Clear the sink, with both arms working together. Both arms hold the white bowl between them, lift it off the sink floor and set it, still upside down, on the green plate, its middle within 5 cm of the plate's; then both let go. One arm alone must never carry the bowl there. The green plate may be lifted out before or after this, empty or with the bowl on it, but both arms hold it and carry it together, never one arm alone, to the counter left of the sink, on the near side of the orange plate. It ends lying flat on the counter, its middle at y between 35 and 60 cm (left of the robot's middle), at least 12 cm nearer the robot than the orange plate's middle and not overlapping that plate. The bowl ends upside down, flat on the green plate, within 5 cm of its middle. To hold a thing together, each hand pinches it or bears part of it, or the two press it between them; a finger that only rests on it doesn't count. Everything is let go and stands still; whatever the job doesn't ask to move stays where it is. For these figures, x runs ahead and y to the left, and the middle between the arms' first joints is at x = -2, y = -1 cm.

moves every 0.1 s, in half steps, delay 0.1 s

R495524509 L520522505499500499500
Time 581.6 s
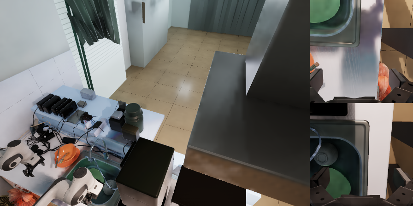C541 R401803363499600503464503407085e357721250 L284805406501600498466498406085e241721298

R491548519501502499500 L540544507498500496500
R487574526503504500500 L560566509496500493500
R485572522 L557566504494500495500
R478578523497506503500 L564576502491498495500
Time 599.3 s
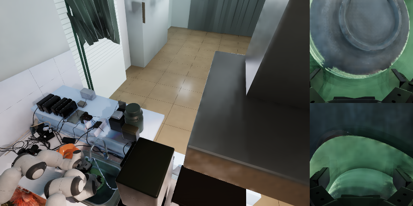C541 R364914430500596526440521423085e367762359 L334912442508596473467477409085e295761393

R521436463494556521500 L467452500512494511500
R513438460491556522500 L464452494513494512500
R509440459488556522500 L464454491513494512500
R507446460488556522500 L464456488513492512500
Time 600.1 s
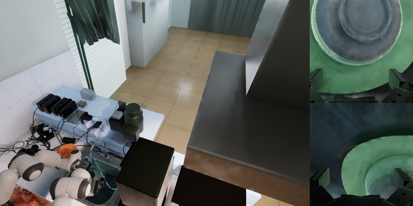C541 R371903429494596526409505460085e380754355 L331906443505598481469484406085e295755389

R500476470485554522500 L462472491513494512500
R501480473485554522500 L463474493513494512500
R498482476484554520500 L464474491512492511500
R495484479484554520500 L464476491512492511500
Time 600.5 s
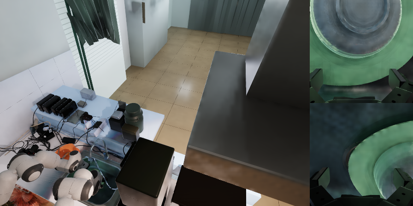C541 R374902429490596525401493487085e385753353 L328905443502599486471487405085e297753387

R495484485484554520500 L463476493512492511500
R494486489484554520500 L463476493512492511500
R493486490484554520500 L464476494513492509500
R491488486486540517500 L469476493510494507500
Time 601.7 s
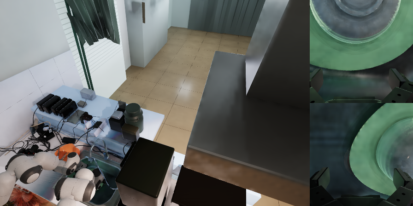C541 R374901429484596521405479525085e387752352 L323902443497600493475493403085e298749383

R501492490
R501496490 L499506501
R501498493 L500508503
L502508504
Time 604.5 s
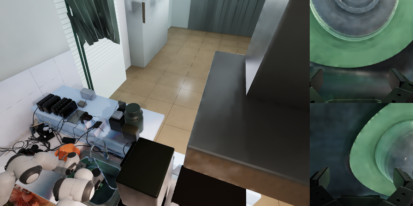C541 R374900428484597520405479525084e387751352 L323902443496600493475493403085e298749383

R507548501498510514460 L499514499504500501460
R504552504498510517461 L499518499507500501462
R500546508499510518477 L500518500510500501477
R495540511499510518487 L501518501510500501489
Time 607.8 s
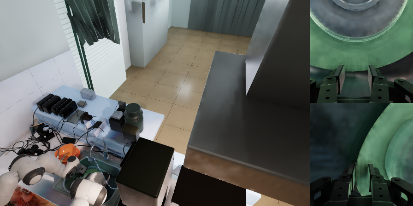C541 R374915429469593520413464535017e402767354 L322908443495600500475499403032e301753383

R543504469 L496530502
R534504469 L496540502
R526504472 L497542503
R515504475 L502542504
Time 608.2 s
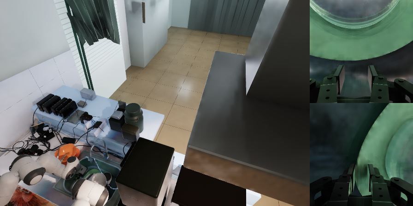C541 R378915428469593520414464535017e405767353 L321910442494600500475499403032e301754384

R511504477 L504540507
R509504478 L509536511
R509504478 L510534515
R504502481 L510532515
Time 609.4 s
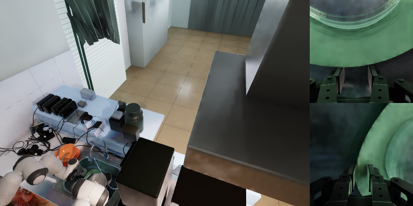C541 R379915428469593520414464535017e405767353 L322916442495600501475499403032e302759386

R498502484 L503512508
R498502484 L502508504
R498502484
R498502484
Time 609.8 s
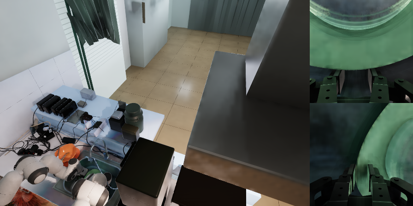C541 R379915428469593520414464535017e405767353 L322918443496600500476499403032e302761388

R498502484 L501496499
R498502484 L501494499
R498502484 L500494497
R498502484 L500496497
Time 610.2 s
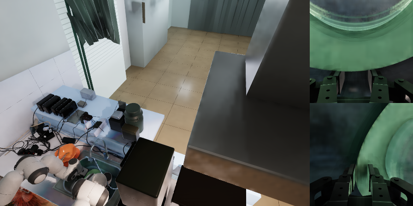C541 R379915428469593520414464535017e405767353 L322918443496600500475499403032e302761388

R498502484 L500496497
R498502484 L500496497
R498502484 L500496497
R498502484 L500496497
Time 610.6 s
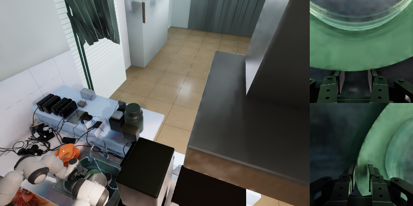C541 R379915428469593520414464535017e405767353 L322918443496600501475500403032e302761388

R498502484 L500496497
R498502484 L500496497
R498502484 L500496497
R498502484 L500496497
R498502484 L500496497
R498502484 L498496496
R498502484 L498498496
R485500486500496497490 L510494493
R476500488 L524492489499500499500
R464498491500494500490 L536488485
R453498494500494500490 L550486481498502496500
R443496496501494501490 L560482477
R433496498500492503490 L570480475497504494500
R429494500500492503490 L576480475498504493500
R425494501500492503490 L580478473498504493500
R422490498502494504490 L583476473498504493500
R419488498502494504490 L584474472498506493500
R418478494502498504490 L584468472497508492500
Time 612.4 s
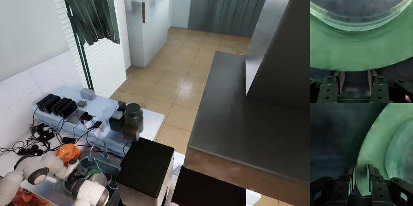C541 R379915427469593520414464536017e405767353 L323918443496600501475500403032e302760387

R415470492502500504490 L581464472497512492500
R412456486502502504490 L580458470497516492500
R407444482502506504490 L578452472497520492500
R407430479502508504490 L577446473495522490500
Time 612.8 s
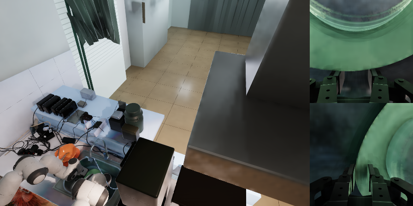C541 R379915426471593521415464538017e405765353 L323916443496600501472500404032e302759387

R406422478500512506490 L577442473495524490500
R403414475502516507490 L575436472494528489500
R399408474500518508490 L574434471494530489500
R397400475500518508490 L573424469493532488500
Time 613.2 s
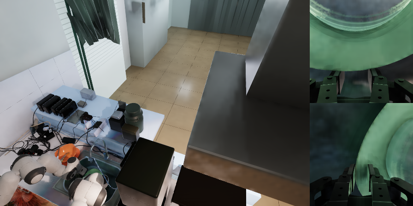C541 R377908421474593524418465546017e403758350 L323910443498600501463500407032e300754385

R399392476502518510490 L571418465493532488500
R405410488503512508490 L572432464494524489500
R411430499503504508490 L571450462494518492500
R415450508502500507490 L571470459493514493500
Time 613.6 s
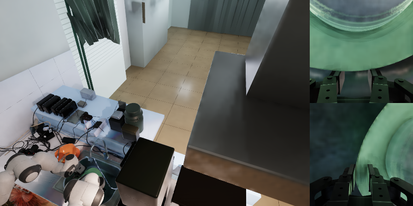C541 R375900417476593526423465553016e402751346 L324903444501600500456500410032e296749384

R418464514502498507490 L571482459494512495500
R418470517503498508490 L569488461494512495500
R419472520503496508490 L568488462494512495500
R419470523503496508490 L567488464494510495500
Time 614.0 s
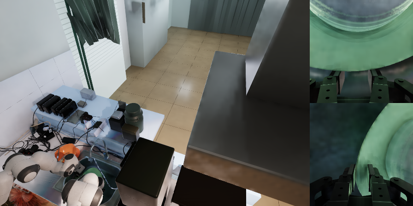C541 R375898415476594526423466554016e401749345 L324901443501600499455500411032e295747384

R419470523503496508490 L568486465494510495500
R419470523503496508490 L568486465494510495500
R416436520503496508490 L567450464493512490500
R413402517505498510490 L564412461491512486500
R407362514505492510490 L552370453488506483500
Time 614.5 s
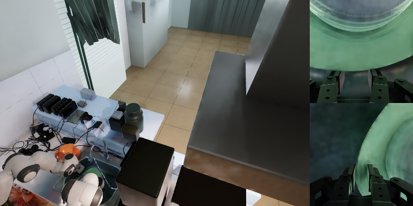C541 R375897415477594527423465554016e401747344 L324900443502600499454500411032e293746383

R407374514502492510490 L552384450490506485500
R404358509502486510490 L545368438490502485500
R410392506500488508490 L550404437491504489500
R393394488500484508490 L531406417490500488500
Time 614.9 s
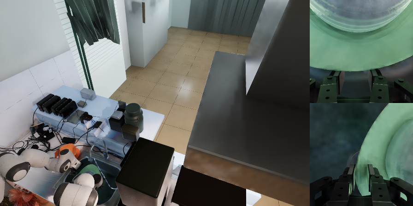C541 R373883416475593528423463552016e398738336 L322885443507600497456501410032e285736379

R379392474499480507490 L512404399490494488500
R382414477499482507490 L518426407490496488500
R378420476499480507490 L512430405491496489500
R376426474499480507490 L512434405491498489500
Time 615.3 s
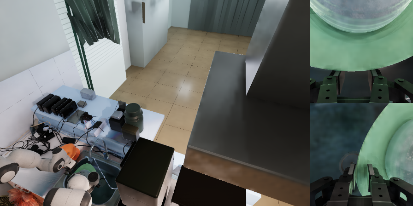C541 R367871412472592526420462546016e393728327 L315874436512599496462500407032e277727370

R373430472499480507490 L508436404491496489500
R388442480500482506490 L523448417493500490500
R380446478500482506490 L517450417494500492500
R375450476500482506490 L510452419494498492500
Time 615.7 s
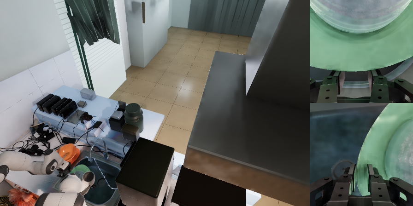C541 R361865408470592525418462542015e389724321 L307870430514599495467500406032e271721363

R363450473499482507490 L497452415493498490500
R376456480499484507490 L512458429494500492500
R369460482499484507490 L506460432494500492500
R365464480500484506490 L499464434494500492500
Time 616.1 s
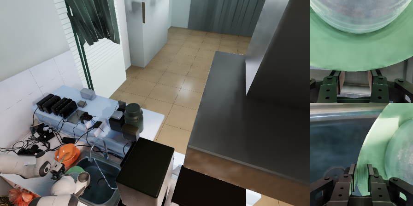C541 R352861404469592523416462538015e383721317 L297866423516599495472500404032e265717355

R355466479499484507490 L489466432494500492500
R369470485499486507490 L505470442493502493500
R365472483499486507490 L500472445494502492500
R359474483499488507490 L493472446494502492500
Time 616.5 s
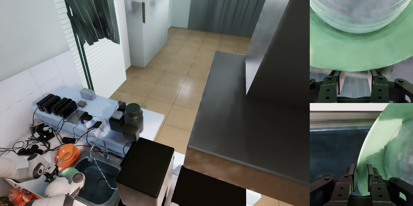C541 R344859401467592522414461534015e380719316 L289865418518598496475500403032e261715350

R347474480499488507490 L480474445493502490500
R362476483499490507490 L497476453493504490500
R358476485500492506490 L491474456493502490500
R355478488500492506490 L489474459494502492500
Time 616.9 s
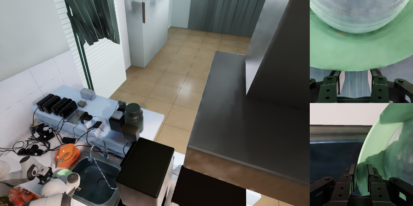C541 R333859399465592520413461529014e377719316 L277865413519598495479500402032e257714345

R347478488500492506490 L479476458493502490500
R364480490500492506490 L496476463494504492500
R358480499500490506490 L489478468494502492500
R353480508500488506490 L482478475494500492500
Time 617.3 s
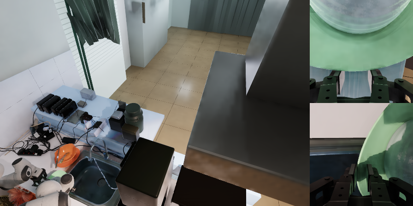C541 R323858397465592519412461527014e373719317 L267865409521598496482500402032e254713342

R341482512499486507490 L470478477494498492500
R359484510500488508490 L488478481493502493500
R380486505499492510490 L512478481493504493500
R377492517497490509490 L510478490493502493500
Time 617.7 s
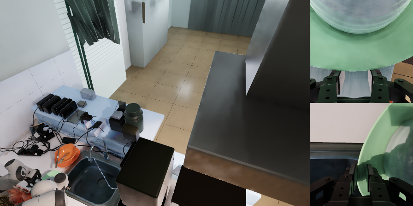C541 R314857398465592519411462524014e369720319 L257865409522597498486501401032e251713341

R364496529497488509490 L496480499493500493500
R341498538497484509490 L475482506491498492500
R354498530498488511490 L487482505491500492500
R376498518496492510490 L511484502490504493500
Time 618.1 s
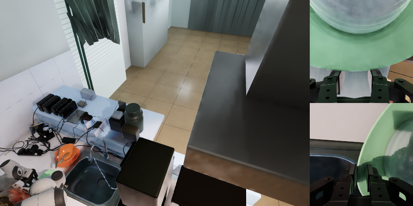C541 R306857402465592518409462519014e367722322 L249864409523597500491502400032e250713340

R376500524496492510490e462530547 L513488509487504493500
R365502536495488509490e451536550 L503492520487502493500
R346500548496486507490 L485496527487498493500
R355498535497486509490 L495498520487500493500
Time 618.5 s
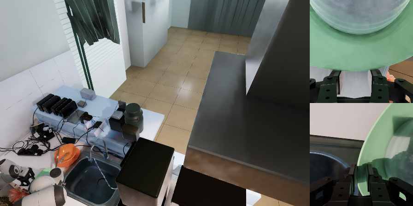C541 R299858407464592516409462516014e363725327 L242863413524597502496503400032e248714342

R355502535497486509490 L496500521487500493500
R362504533496488507490 L504502523486500492500
R365502533497488506490 L508502524487500491500
R371500527497490506490e443538534 L514500524487502491500
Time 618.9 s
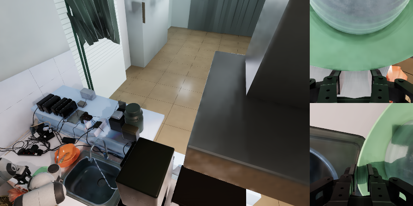C541 R291859412462592514409461512014e359728331 L234864416523597503500503400032e248714346

R378500522497490506490e441536527 L522500520488502489500
R386500517497490506490 L530502517488502489500
R391498511497492506490 L536500514491504489500
R397496508499492507490 L542500514491504489500
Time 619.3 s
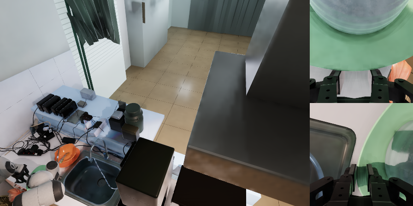C541 R285860417462592512408461509014e355732335 L228865418522598502503502400032e247715350

R398496506499492507490 L546498513490504488500
R400494505500492506490 L546498513491504486500
R400494505500492506490e455524510 L547498511491504486500
R401494503500492506490 L547498511491504486500
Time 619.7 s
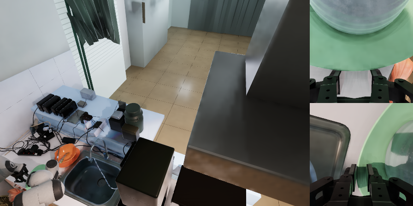C541 R283861420462592511408461508014e353734337 L225865420522598502504502400032e247716353

R405492499500492506490 L553498508491504486500
R409492495499494507490 L557496507491506486500
R415490492500494508490 L561494505491506486500
R416490490500496508490 L562494504491506486500
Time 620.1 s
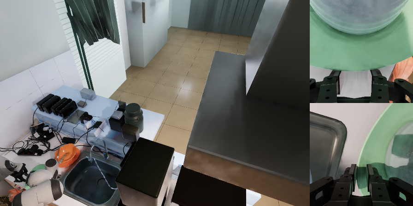C541 R281862421463592511408462507014e351735337 L224866421521598502505501400032e247716354

R416488490500496508490 L562494504491506486500
R416488490502496507490 L562494504493506488500
R416488490502496507490 L562494504493506488500
R416488490502496507490 L562494504493506488500
R412500494502494507490 L558502508493504488500
R408512499502492507490 L554512512494502486500
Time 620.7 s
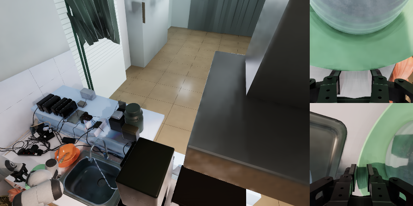C541 R281862421462592510408462507014e351735338 L224866421522598502505501400032e247717355

R404520500500490506490 L550520517493502488500
R400528502500490506490 L546524518493502488500
R400528502500490506490 L546524521491502489500
R402526502500490506490 L547524522493502488500
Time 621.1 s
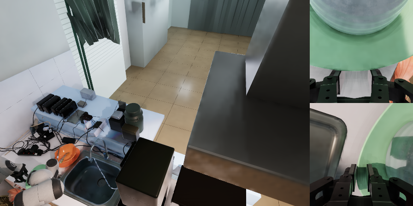C541 R280866422462592509408462506015e350738340 L223869421523597503506501400032e247718358

R405520499503490506490 L550522522494502489500
R409516497503490506490e455532513 L554520521494502489500
R412508494503492506490e458526507 L557514521494502489500
R415504492503492506490 L560512521495502487500
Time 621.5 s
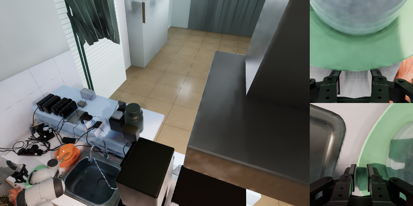C541 R279870424462592508408461505015e349741343 L221872422523597502508500400032e247720363

R415510489503494506490 L560516518495504487500
R415512486500494506490 L560516515494504489500
R416516484500494506490 L561520514494504489500
R416522484500494506490 L561524514493504490500
